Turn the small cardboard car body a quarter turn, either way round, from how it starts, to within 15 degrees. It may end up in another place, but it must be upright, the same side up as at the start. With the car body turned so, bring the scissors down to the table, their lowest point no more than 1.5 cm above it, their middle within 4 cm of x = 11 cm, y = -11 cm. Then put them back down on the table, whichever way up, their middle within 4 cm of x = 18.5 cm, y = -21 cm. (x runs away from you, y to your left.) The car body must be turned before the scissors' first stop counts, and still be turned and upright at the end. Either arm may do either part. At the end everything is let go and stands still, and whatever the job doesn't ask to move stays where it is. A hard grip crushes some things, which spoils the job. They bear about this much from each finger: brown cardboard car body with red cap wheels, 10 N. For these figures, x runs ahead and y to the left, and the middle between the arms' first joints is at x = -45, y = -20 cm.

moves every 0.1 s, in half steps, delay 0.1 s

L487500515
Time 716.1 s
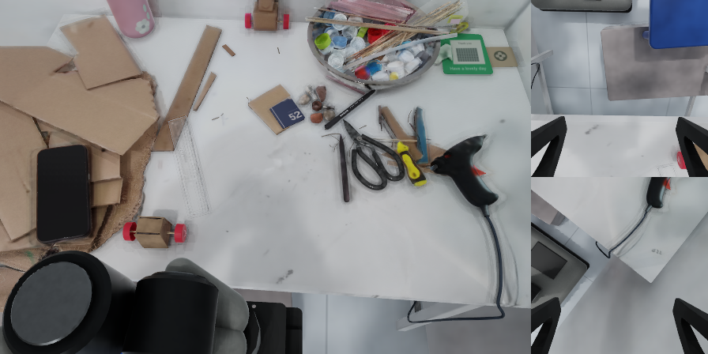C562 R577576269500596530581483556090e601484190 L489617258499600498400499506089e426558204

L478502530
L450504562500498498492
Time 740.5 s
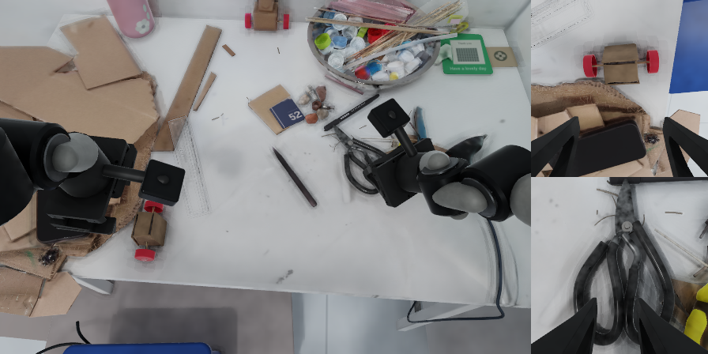C562 R543638328469581549585500553031e573542240 L450616302495600504484503401065e434531218

R566430475496508494514 L637516536507558512493
R583426462493510492518 L635512538507556512489
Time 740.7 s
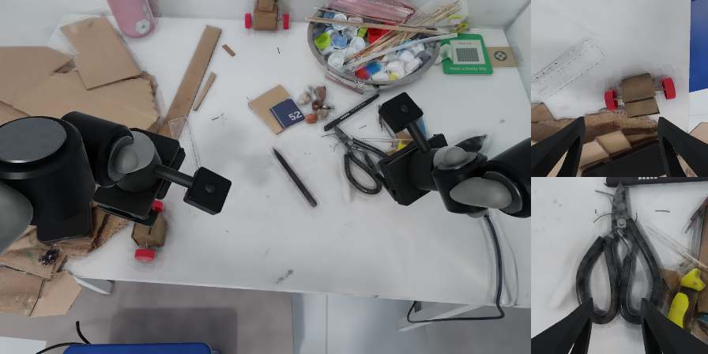C562 R546633325470582548585501552041e578536239 L462618306492599507465504407056e437534223

R593428453493510492512 L637514536507556512493
R598436443493510492515 L629514534507554512489e554546550
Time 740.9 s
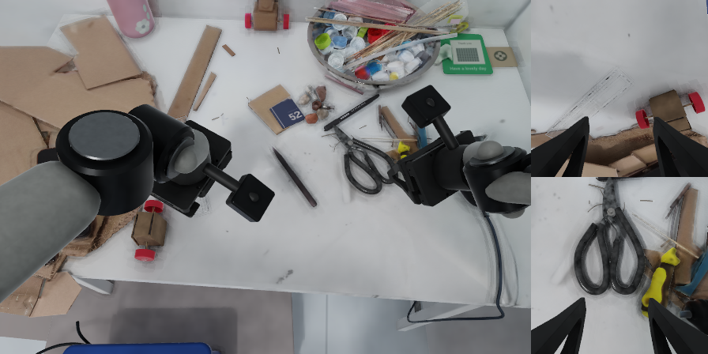C562 R553626321472584546586501550052e585528236 L476619310490599512446504416049e441537228

R598442439493512492510 L623516533505552512493e558548546
R586454445493510492510 L608522528505550510489
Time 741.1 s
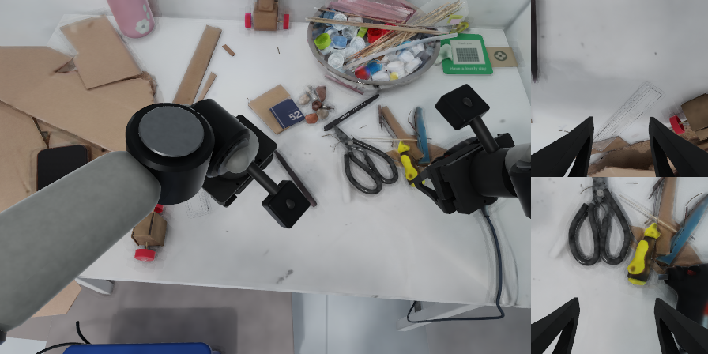C562 R561620315474586545588501548062e591520232 L488620313487598516431503428042e447541233

R573462454496508494506 L594524521505550510493
R550474470498506496505 L577530516504530506500
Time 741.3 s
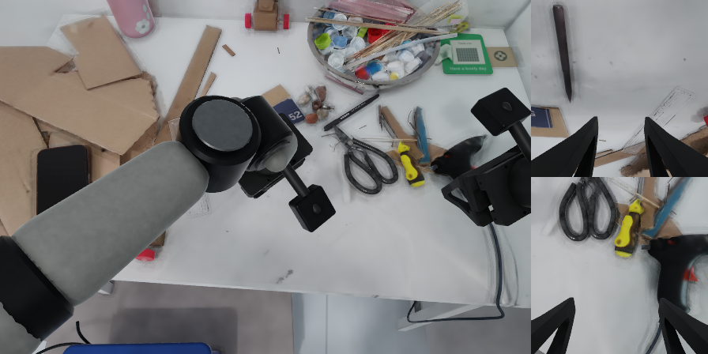C562 R568616309477587544589501546067e595515228 L497622316486597520419501441035e452545237

R532484478 L567532517502510500500
R515492489 L561542511
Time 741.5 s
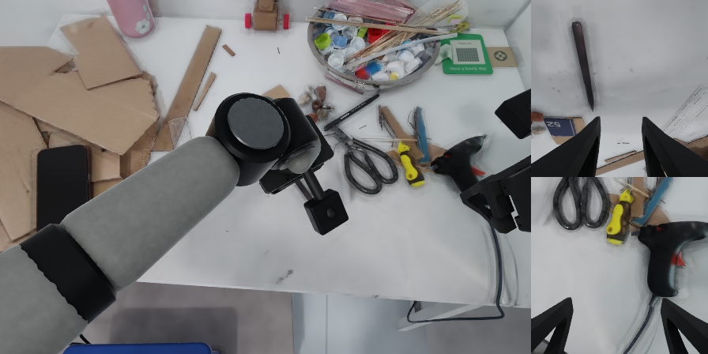C562 R572614307478587543589500545070e598512226 L503624318486596523414500448033e457547239

R510496493 L551550508
R508498497 L539538507
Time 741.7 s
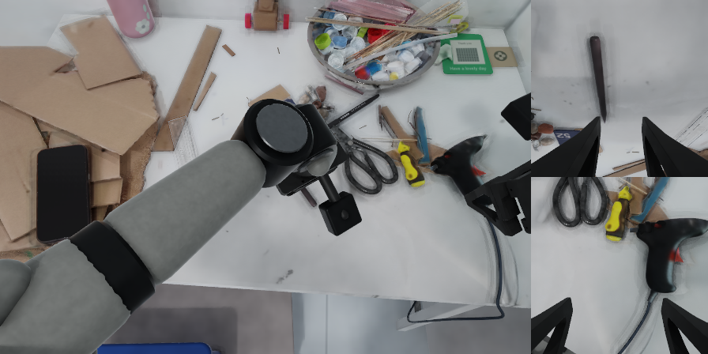C562 R572614306478587543589500545071e598511225 L508628319486596522414499449033e461550241

R508498497 L530524504
R508498497 L516510505
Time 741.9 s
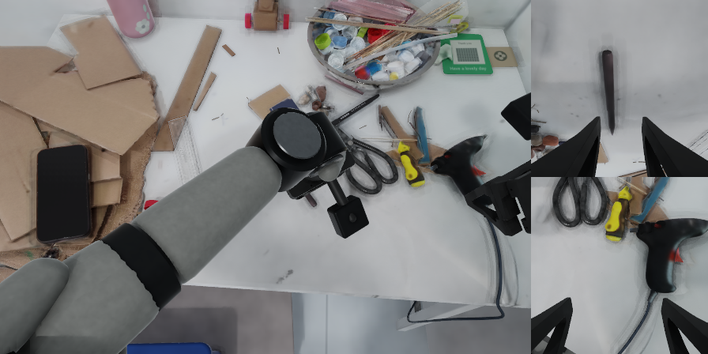C562 R572614306478587543589500545071e598511225 L511632319486597522414499449033e464552242

R508498497 L510504503
R508500497 L506502504
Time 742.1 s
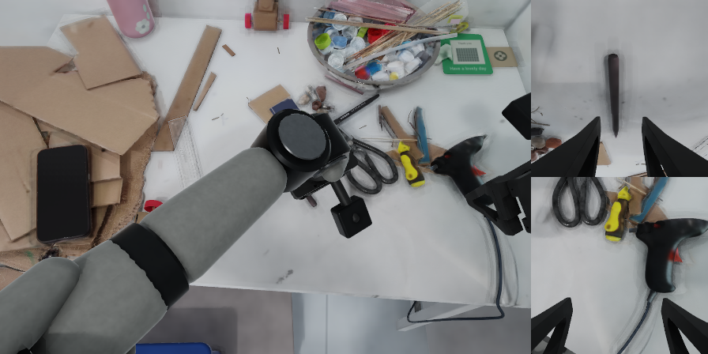C562 R573613306478587543590500544071e598511225 L511632320486597522414499449033e465553242

R504500498 L506504502
L506504502
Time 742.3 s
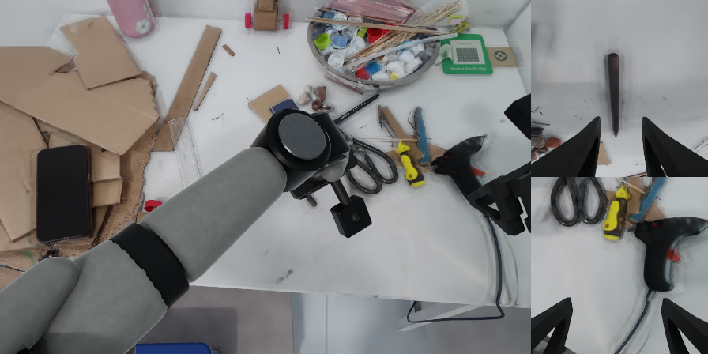C562 R573613306479588543590500544071e598511225 L511632320486597522414499449033e465553242

L506504502
L506502502
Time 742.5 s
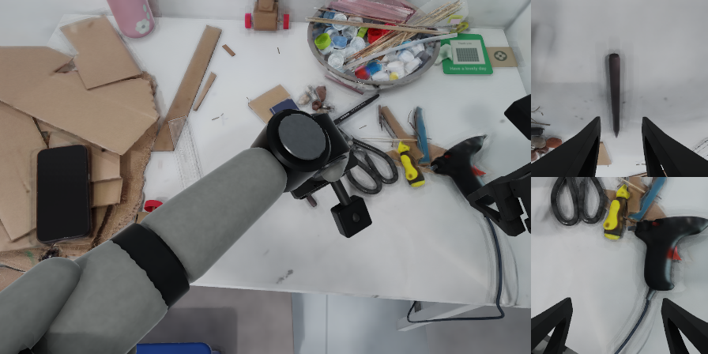C562 R573613306479588543590500544071e598511225 L512633320486597522414500449033e465553242

hold
hold
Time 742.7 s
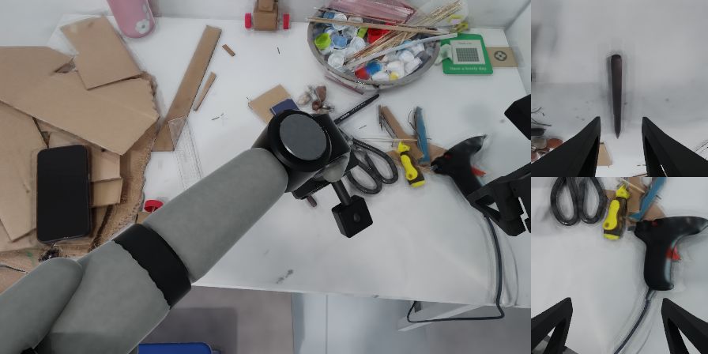C562 R573613306479588543590500544071e598511225 L512633320487597522414500449033e465553242

hold
hold
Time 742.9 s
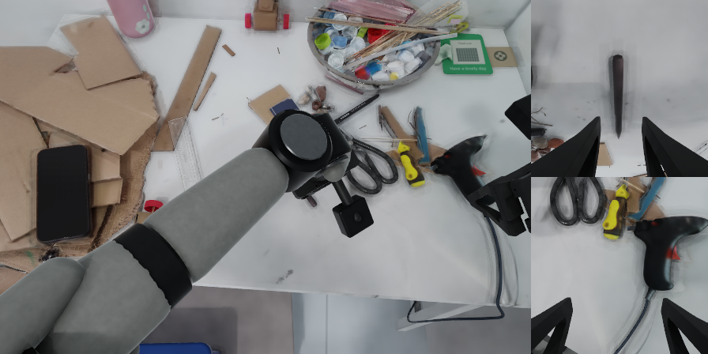C562 R573613306479588543590500544071e598511225 L512633320487597522414500449033e465553242

hold
L504510496
L507520491
L507520491
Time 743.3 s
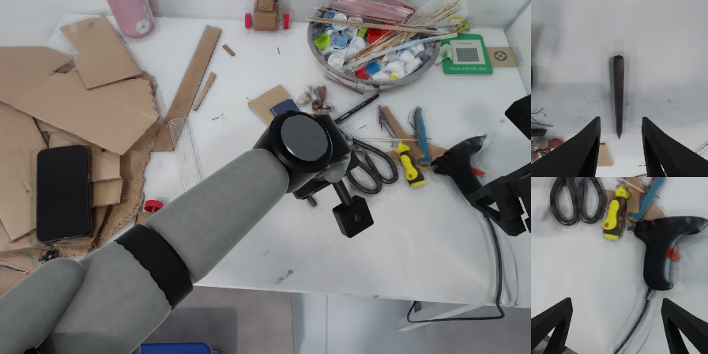C562 R573613306479588543590500544071e598511225 L513633320487597523414500449033e466554242

L505518492500500500495
L505518492500500500495
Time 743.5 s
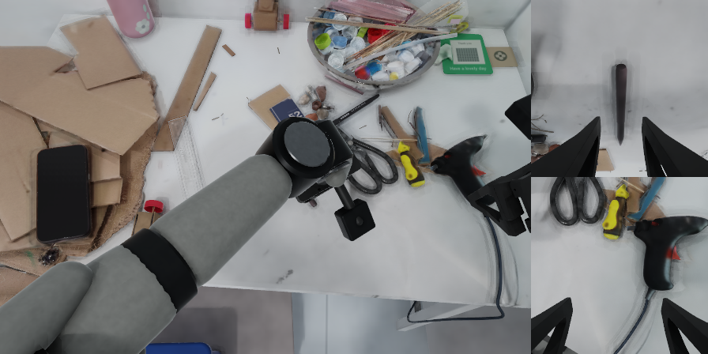C562 R573613306479588543590500544071e598511225 L513635320488597523414501449032e466555242

L507522487
L507518489
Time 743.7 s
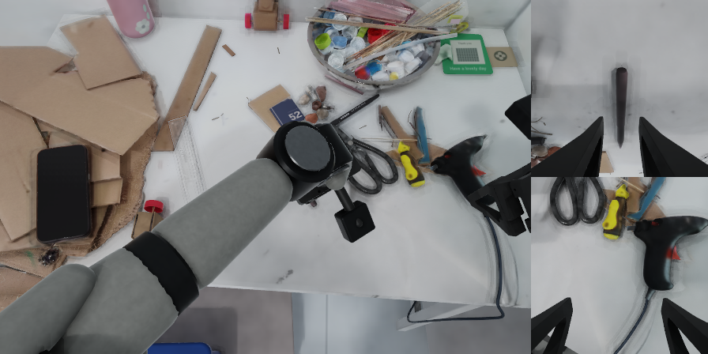C562 R573613306479588543590500544071e598511225 L514636319488597523414501449028e466555242

L503518492
L502516496
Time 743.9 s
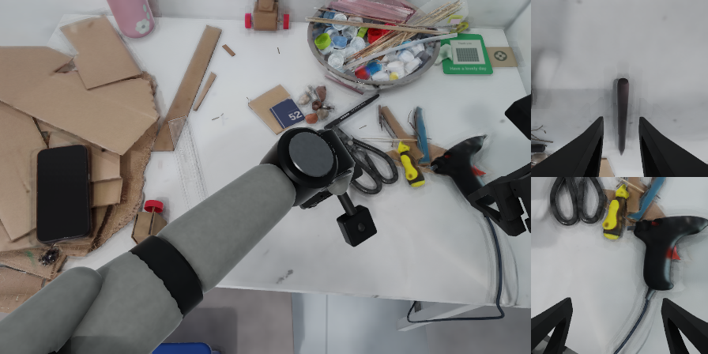C562 R573613306479588543590500544071e598511225 L514638319488597523414501449028e466556242

L502518494
L502514494
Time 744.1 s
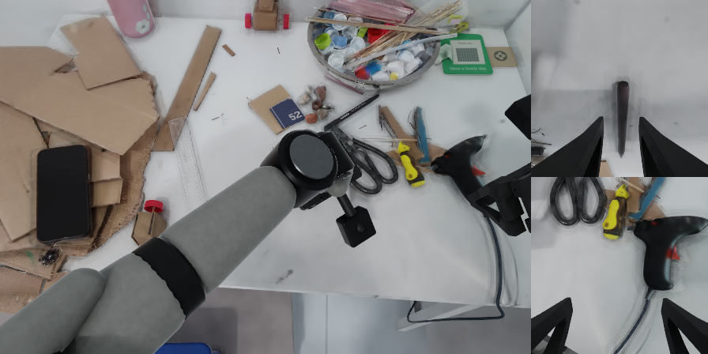C562 R573613306479588543590500544071e598511225 L514639319488597523414501449028e467557242

L502512494
L500512496
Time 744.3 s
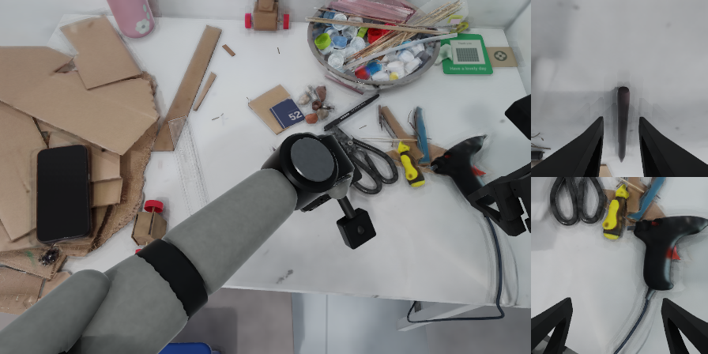C562 R573613306479588543590500544071e598511225 L515640318488597523414501449028e467557242

L500514496
L502516496
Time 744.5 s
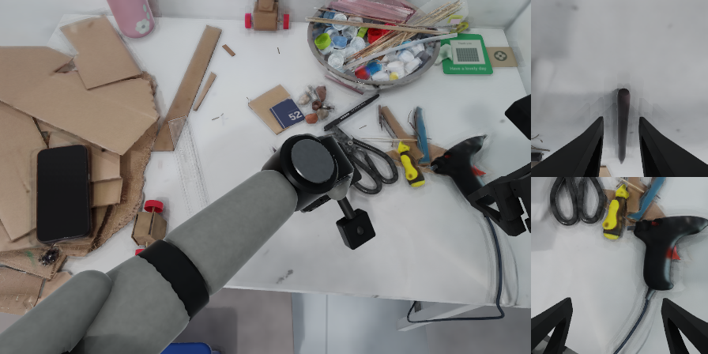C562 R573613306479588543590500544071e598511225 L515641318488597523414501449028e468558242

L502512496
L502510496
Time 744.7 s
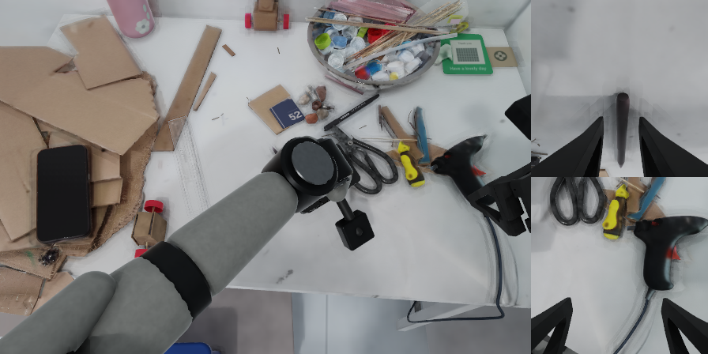C562 R573613306479588543590500544071e598511225 L514642318488597523414501448028e468558242

L500510496
L500508496500502502480
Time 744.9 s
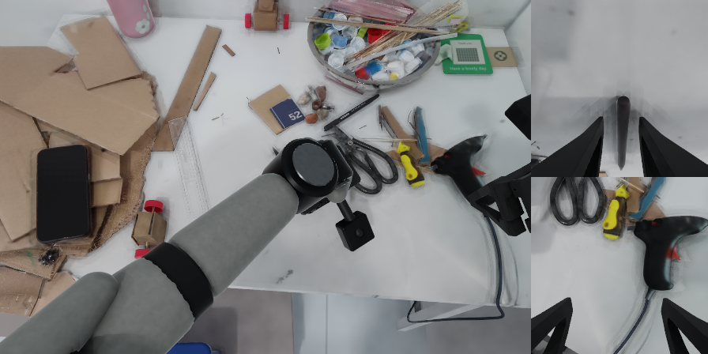C562 R573613306479588543590500544071e598511225 L515643318488597523414501448028e468559242

L500504496500502502480
L502502496498502500491
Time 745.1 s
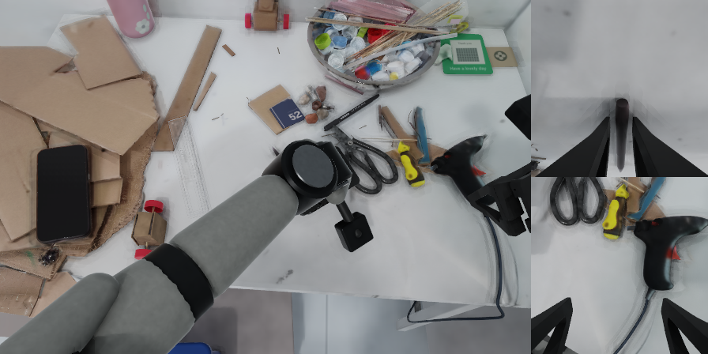C562 R573613306479588543590500544071e598511225 L514643318487597523414501449013e468559242

L502502496
hold
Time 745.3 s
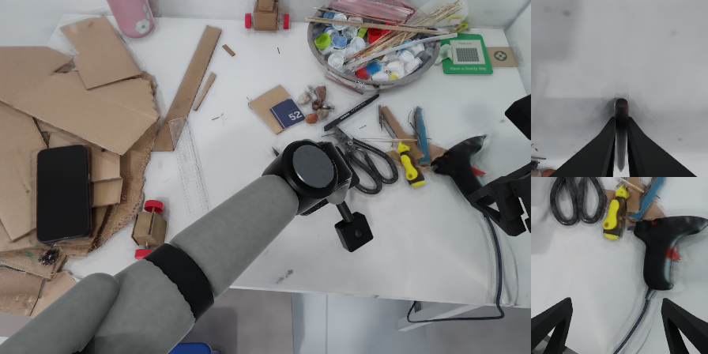C562 R573613306479588543590500544071e598511225 L514643318487597523414501449009e468559242

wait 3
L500498498
L500492498
L500488498
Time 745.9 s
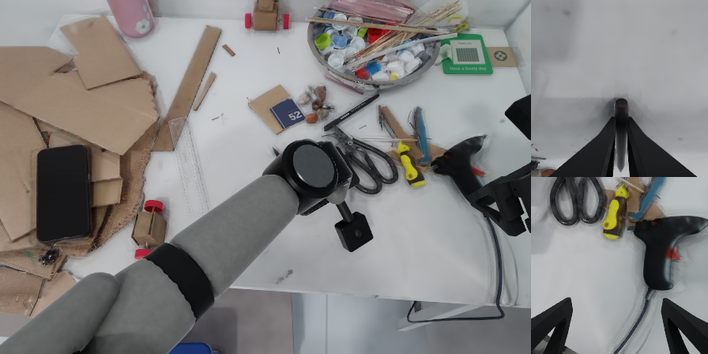C562 R573613306479588543590500544071e598511225 L514643318487597523414501449009e468559242

L500482500
L502484500
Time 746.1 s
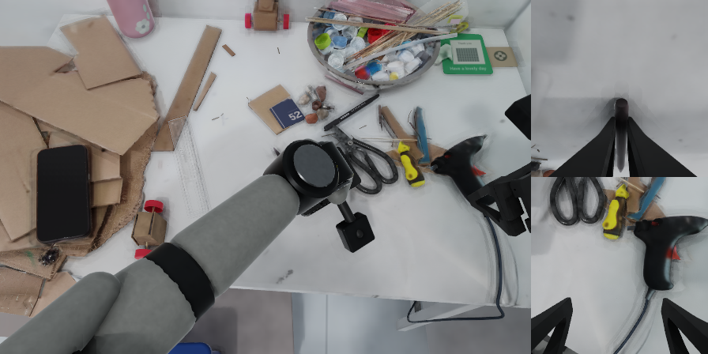C562 R573613306479588543590500544071e598511225 L515643318488597522414501449009e468558242

L496488502
L492494501
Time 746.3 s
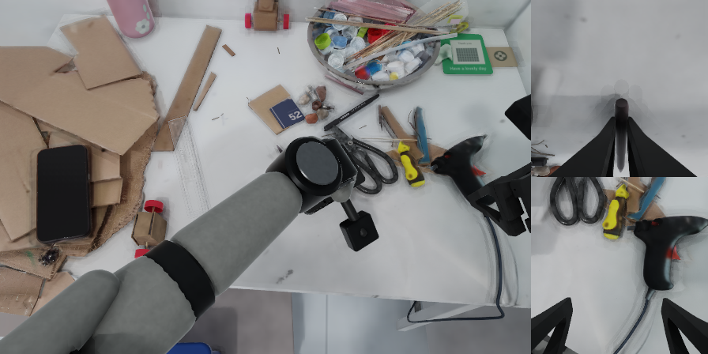C562 R573613306479588543590500544071e598511225 L516642318489597523414502449009e468558242

L494496498
L494496498
L496494500
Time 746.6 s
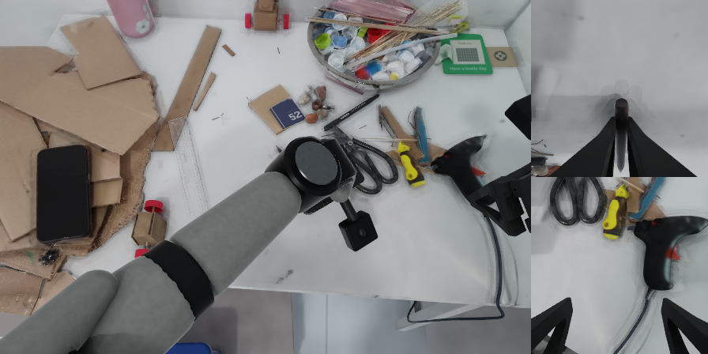C562 R573613306479588543590500544071e598511225 L516642318488597523414501449009e468558242

L498496502
L498496502
